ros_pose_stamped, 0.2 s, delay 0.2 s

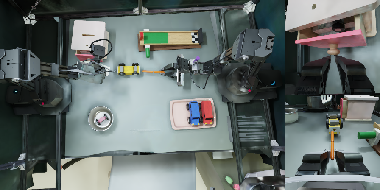R 77 -90 37, 10 94 -34, 100 -10 1, 7. L 132 273 52, 54 38 -75, -8 -87 -49, 7. Camera -213 25 1029, 18 -1 -98, -6 -100 0
right_pose: {position: {x: 0.0766, y: -0.0900, z: 0.0368}, orientation: {x: -0.605, y: -0.551, z: -0.428, w: 0.383}}
right_gripper: {position: 0.0074}
left_pose: {position: {x: 0.1316, y: 0.2729, z: 0.0521}, orientation: {x: -0.929, y: 0.111, z: -0.264, w: 0.234}}
left_gripper: {position: 0.0068}

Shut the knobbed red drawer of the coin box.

right_pose: {position: {x: 0.0766, y: -0.0899, z: 0.0368}, orientation: {x: -0.606, y: -0.550, z: -0.428, w: 0.384}}
right_gripper: {position: 0.0000}
left_pose: {position: {x: 0.1515, y: 0.2652, z: 0.0535}, orientation: {x: -0.930, y: 0.116, z: -0.264, w: 0.229}}
left_gripper: {position: 0.0064}
